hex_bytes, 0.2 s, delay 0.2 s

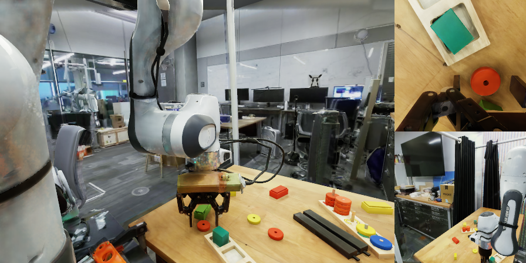R 8 352 476, 0 100 1, -100 0 0, 62. Camera 366, -1 20 98, 100 3 0

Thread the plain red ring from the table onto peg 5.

80680C7F5800800800BC6
